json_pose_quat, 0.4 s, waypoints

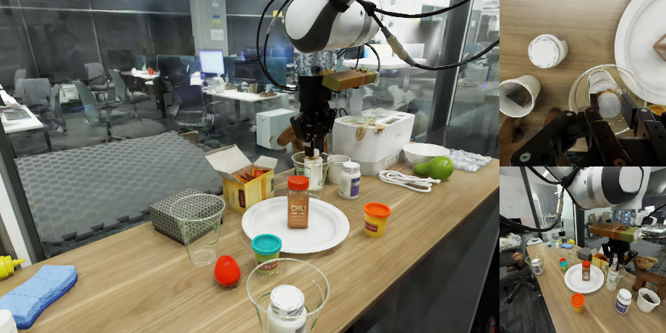R 664 -179 131, -3 -2 -100, 13 99 -2, 27. Camera 298 433 368, 64 -68 -37, -74 -67 -4
{"arm": {"position": [0.664, -0.179, 0.131], "rotation": [0.016, -0.063, -0.998, 0.009], "gripper": 0.027}}

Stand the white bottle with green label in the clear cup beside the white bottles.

{"arm": {"position": [0.666, -0.177, 0.106], "rotation": [0.003, -0.062, -0.998, 0.005], "gripper": 0.000}}
